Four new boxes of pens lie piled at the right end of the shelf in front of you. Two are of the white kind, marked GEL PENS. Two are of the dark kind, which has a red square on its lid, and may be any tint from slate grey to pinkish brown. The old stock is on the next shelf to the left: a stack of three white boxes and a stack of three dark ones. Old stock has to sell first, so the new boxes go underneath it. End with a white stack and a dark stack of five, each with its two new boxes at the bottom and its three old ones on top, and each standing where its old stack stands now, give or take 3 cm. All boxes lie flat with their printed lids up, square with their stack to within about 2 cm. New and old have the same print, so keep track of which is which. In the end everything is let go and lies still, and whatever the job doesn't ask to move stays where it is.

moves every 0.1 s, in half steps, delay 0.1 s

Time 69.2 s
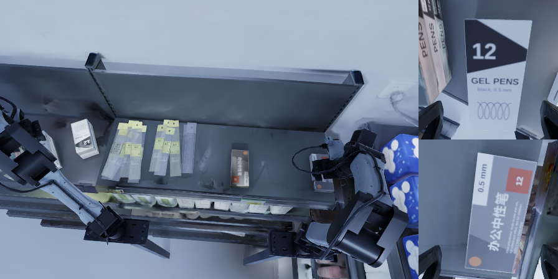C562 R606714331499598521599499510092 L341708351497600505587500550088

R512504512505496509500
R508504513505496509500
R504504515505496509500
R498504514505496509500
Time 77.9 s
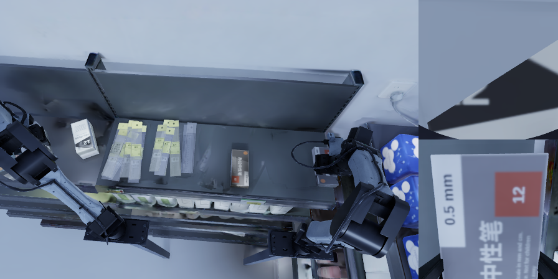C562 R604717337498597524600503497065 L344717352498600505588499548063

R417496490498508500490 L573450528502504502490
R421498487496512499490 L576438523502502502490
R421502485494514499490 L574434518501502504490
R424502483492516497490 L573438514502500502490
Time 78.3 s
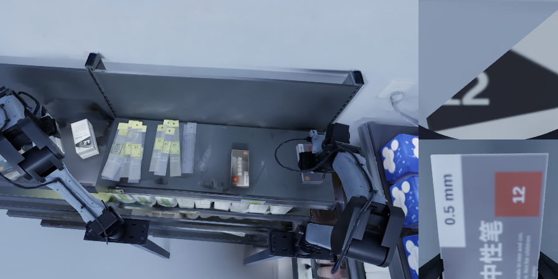C562 R589715338496597526600504501065 L354713359499600505590499543063

R426502484492516497490 L573444514500500502490
R430500484495518495490 L573444514500500502490
R431498486495518495490 L572448516500500502490
R433494491497518494490 L572448520501500504490
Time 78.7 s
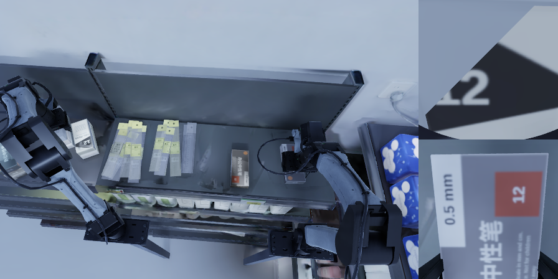C562 R572715338495597523600504502065 L367708364500600504592498539063

R432492495499518494490 L558466518503498506490
R433488503501518494490 L547484513505496507490
R432490507501516494490 L524516501505494507490
R434490507499516494490 L511542491503492506490
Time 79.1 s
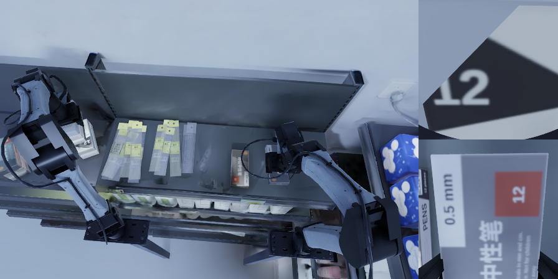C562 R560714337495597523600505501065 L376707368501600504593498536063

R432490507501516492490 L499550492503494506490
R433490505501516492490 L494546499505494507490
R433494505501516492490 L489532505507496509490
R434498507501516492490 L491528505505496509490
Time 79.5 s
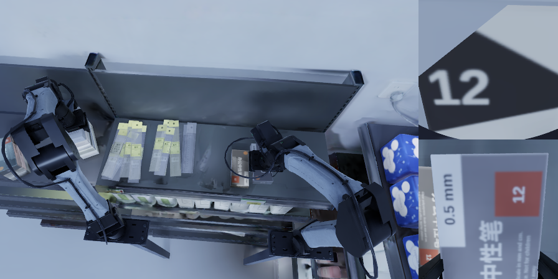C562 R546713337495597522600505501065 L377715367501600503593498537063

R440514508501516490490 L492518499503496506490
R449524507503514490490 L493514495501496504490
R471524506503512490490 L495512493499496504490
R486528512507512493490 L497512495499496504490
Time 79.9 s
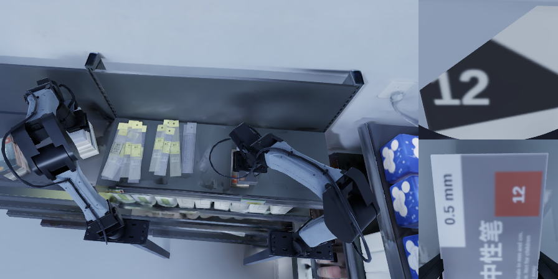C562 R534715336497598520600504499065 L377717368500600505593498537063

R498528518509510495490 L497512495499496504490
R499532518509508493490 L497512494499496504490
R505530511507506493490 L497512495
R512532504503506490490 L497510495
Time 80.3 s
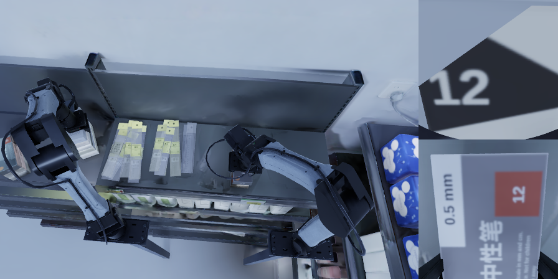C562 R531719338496598521600505496065 L377717368500600506593498537063

R514530502503506490490 L497510495
R514532502503504490490 L497510495
R514528500503504490490 L499510496
R516522500503504490490 L499504496498496502526
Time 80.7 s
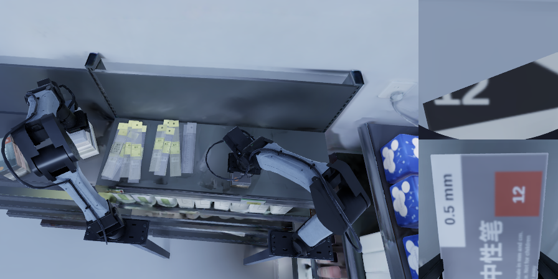C562 R531721338496598522600505496065 L377717368499600506593498537063

R514514500503504490490 L499500496498496502526
R514514500503504490490 L499500496498498502522
R516512500504504488490 L503498490
R516514498504504488490 L506498489
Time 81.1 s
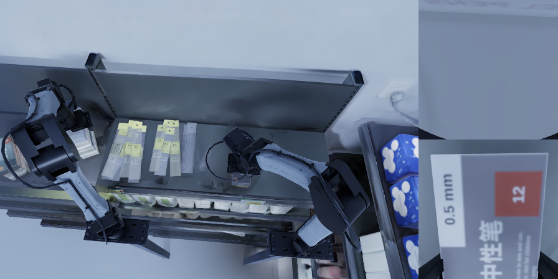C562 R531722338496597522600505496065 L376717369497600508592500539088

R514512498501504490490 L506498487494500497500
R512502500501504494527 L508498487494502497500
R508494501501502496527 L508498487494502497500
R506494499501502496522 L508498487494502497500
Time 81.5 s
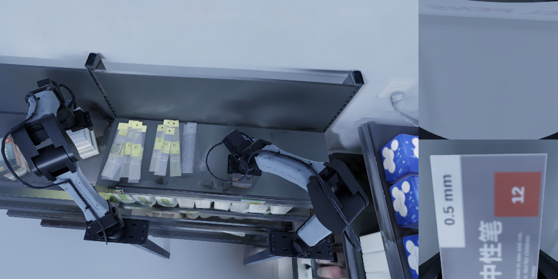C562 R532723338499597524600502494080 L376717369497600508592500539088

R504494499 L506498489494502497500
R502494498 L505498491
R500494498 L503498494
R500494498
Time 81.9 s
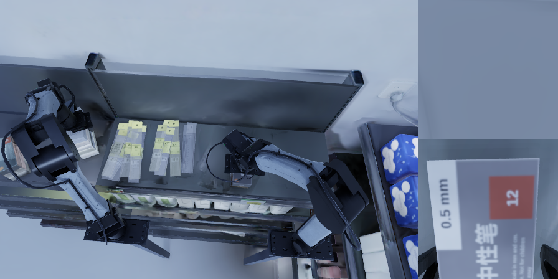C562 R533723339501597525600501493091 L376717367498600506592500539088

R498494498 L498496502
R498494498 L497496504
R498494498 L497496504
R498494500 L497496506
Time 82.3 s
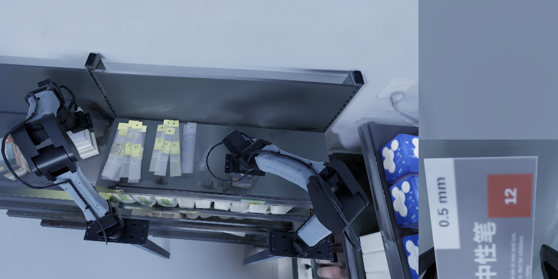C562 R533723338501597524600500493091 L377717367498600505592500539088

R498496500 L497496506
R498496500 L497496506
R498498502 L497498504
R498498502
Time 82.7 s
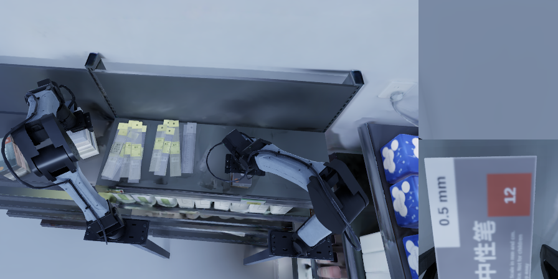C562 R533723338502597524600500493091 L376717367498600505592500539088

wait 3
R498478500 L502482498500500500510
R498458502 L505460493500498500510
R498422500 L505424493500498500506
R500398498 L505394493
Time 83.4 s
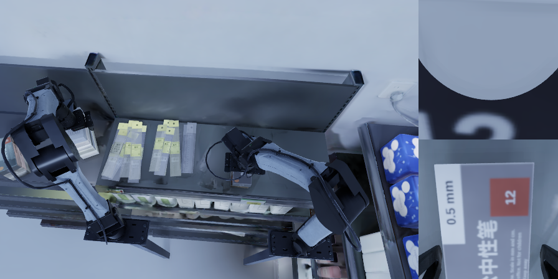C562 R532719339501597524600501493091 L376715368498600505592500539097

R519400491 L505372493
R536414485 L508368485
R568448477493498495500 L524394475494500497500
R586468480493498495500 L537418469491500495500
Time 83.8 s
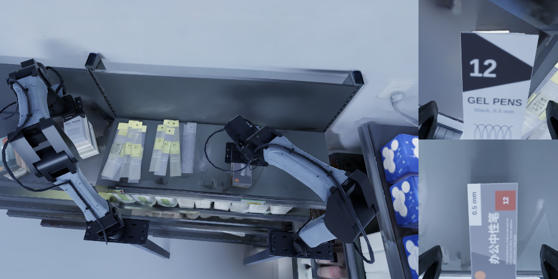C562 R532703340498596528600504493091 L375695371495599510592500539098

R597486483495498495500 L562456464487502492500
R598502481495494495500 L579474471491502495500
R594514479495492493500 L591490470493502495500
R589516482495492495500 L593500469
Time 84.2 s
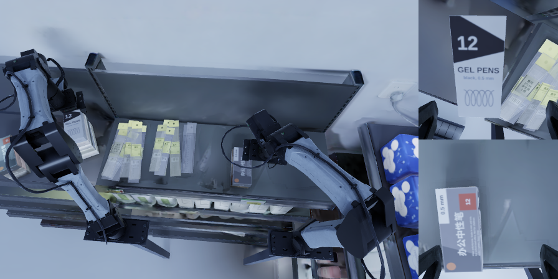C562 R547698339500596528599503490091 L383687368497600508594500535098

R587512486499490496500 L587508470496498497500
R584512490498490498500 L582514475498498500500
R584512490500490498500 L581516481500498500500
R580512493500488500500 L579516485502498500500
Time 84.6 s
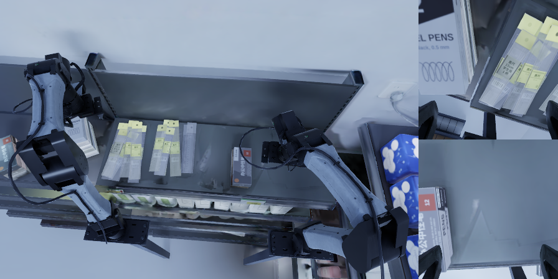C562 R564698338502596528599502489091 L399688363499600504595500531098

R580512493502488500500 L579516487502498500500
R577512497504486501500 L577516484502498500500
R575512496504486501500 L577516484502498500500
R575510498504486501500 L579516485502498500500
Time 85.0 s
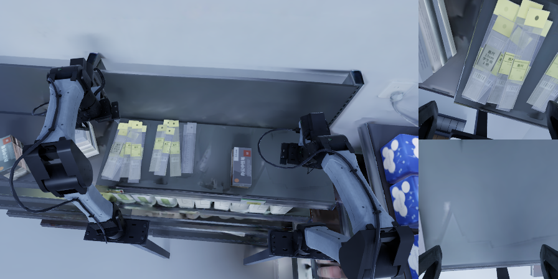C562 R577698337502596529599501488091 L411690361499600504596500528098

R573510500504486501500 L579516485502498500500
R573510500504486501500 L577518482502500500500
R561512500504484501500 L577518482
R548512501504484503500 L575518482502498502500
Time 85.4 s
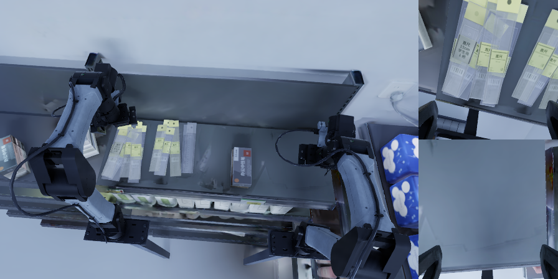C562 R591698336503595530599501488091 L425691358499600505597500523098

R523512505502484502500 L575516482502498502500
R507514507501488504500 L575518480500500502500
R497512508501490504500 L575518480500498500500
R495510507502492502500 L575518480500498500500
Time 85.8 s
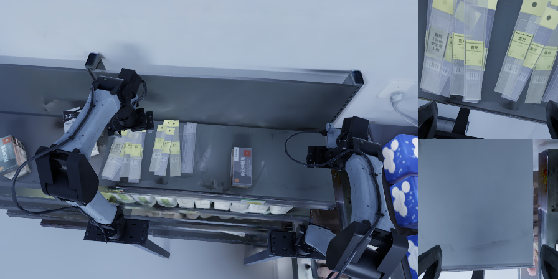C562 R596698336502595531600501492091 L440693356499600505598500517098

R495510507502494502500 L573520480500498500500
R497510506 L573522480500498502500
R499510504 L573526482498500502500
R498510502 L575530482497500504500
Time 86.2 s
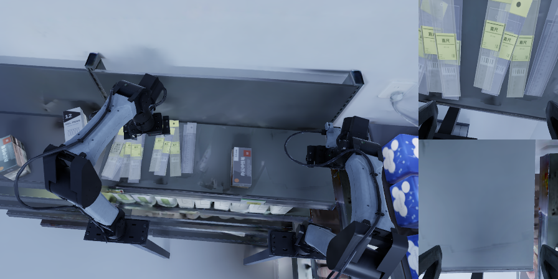C562 R595698337501595532600501494091 L452694353500600507599499513098

R498510500 L575534484495500503500
R500506498 L577532486497498504500
L576528488497498504500
L578522493500498502500
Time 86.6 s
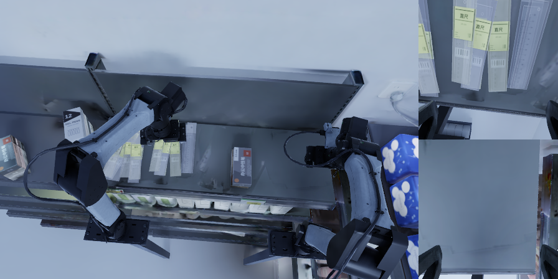C562 R595699337500595532600502495091 L465697350500600506600500508098

L580522493500500502500
L578524491500500502500
L578524489499500504500
L578526489499500504500
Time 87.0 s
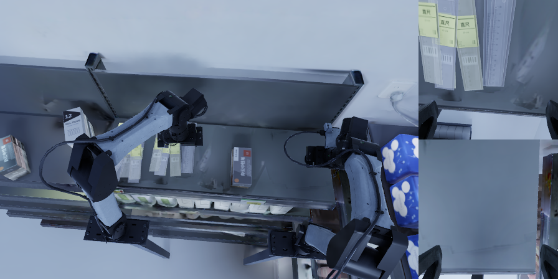C562 R595699337500595532600502494091 L478699348501600506600499504098

L578526489499500504500
L576526488
L577526486499500504500
L575526486
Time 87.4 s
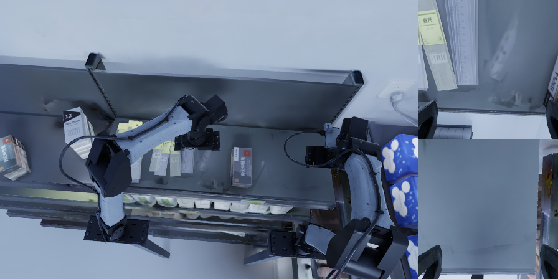C562 R595699337500595532600502494091 L492701346502600507600498500098

L573528484499500506500
L573530484497500508500
L571532482497500508500
L569532481497500510500
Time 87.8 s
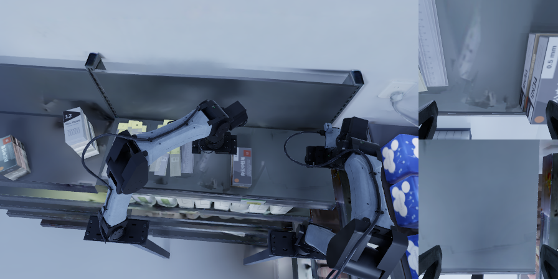C562 R595699337500595532600502494091 L507703344504600508600496496098

L566532479497500510500
L559532480497498510500
L537530483496496512500
L527530484496496512500
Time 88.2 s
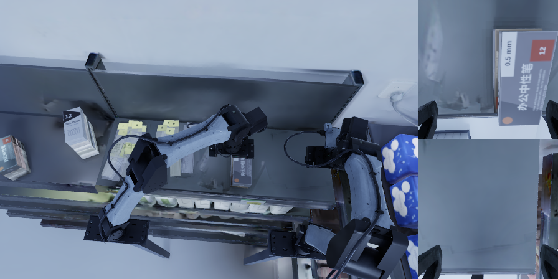C562 R595699337500595532600502494091 L520705342505600508600495493098

L520528487496496512500
L522528489496498512500
L518530488496498512500
L510530487496498512500
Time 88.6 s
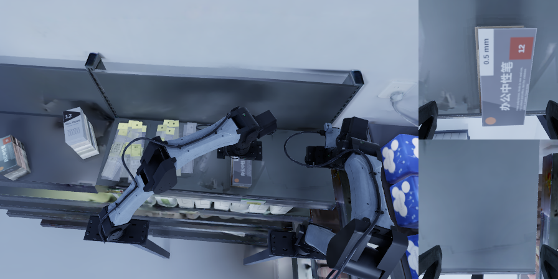C562 R595699337500595532600502494091 L527705341506600508600495492098

L504530488496496512500
L503528490497496510500
L507528491499496508500
L507530491499498508500
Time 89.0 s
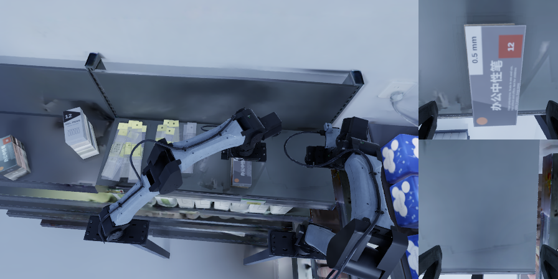C562 R595699337500595532600502494091 L529706340505600508600495492098

L509530491499498508500
L505528493499498508500
L499528496499496510500
L493528495497496510500
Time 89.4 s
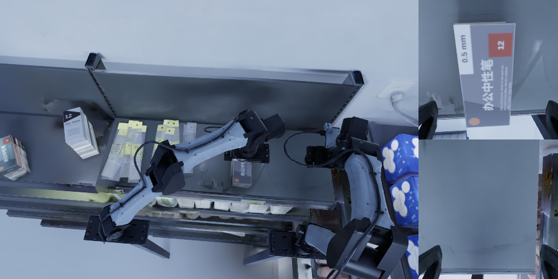C562 R595699337500595532600502494091 L532706339506599508600494492098

L492528497497496510500
L490528497497498510500
L490528497497498510500
L492526497499498510500
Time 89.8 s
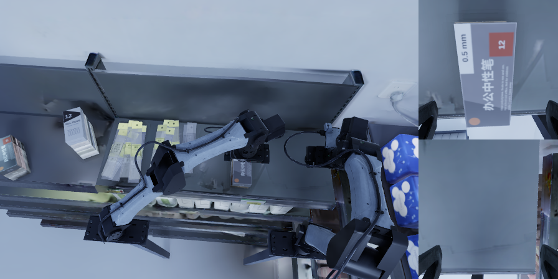C562 R595699337500595532600502494091 L531707339505600508600495492098

L494518497499498506500
L496508497
hold
hold
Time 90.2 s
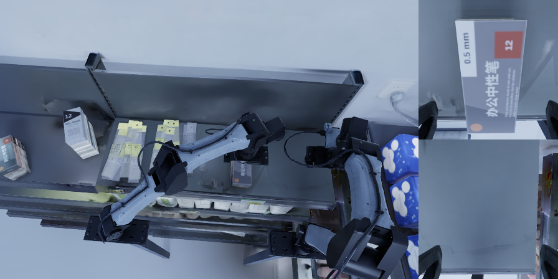C562 R595699337500595531600502494091 L531710339502600507600499493098

hold
L502496500
L502494500
L504492501
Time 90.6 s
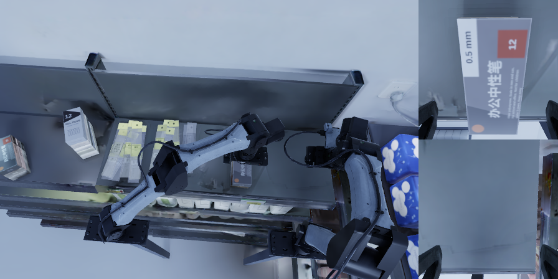C562 R595699337500595531600502494091 L530711339501600507600500493098

L502492500
L504490501
L502490502
L502490502
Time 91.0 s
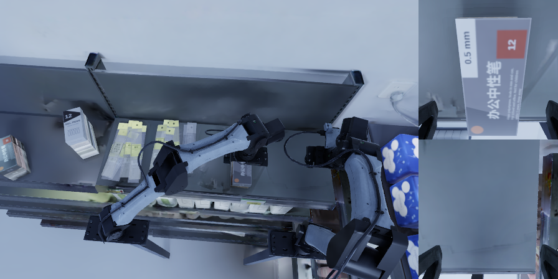C562 R595699337500595531600502494091 L530711339501600507600500493098

L500490500
L504508501500500500500
L508526501500498502500
L508552499
L508578499
L505598497497498506500
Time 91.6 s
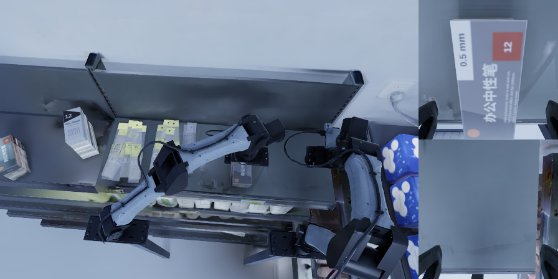C562 R595699337500595531600502494091 L531714338501600507600499494098

L510590501
L512574504
L504570503
L504548501
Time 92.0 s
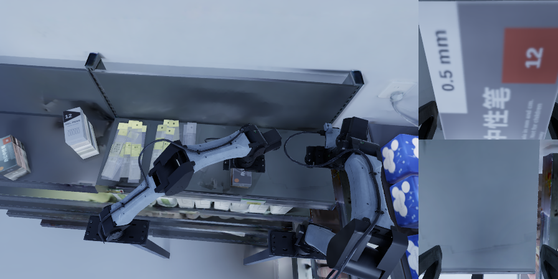C562 R595699337500595531600502494091 L530726338499600506600502494098

L506526503
L509508505
L506508503
L502508500
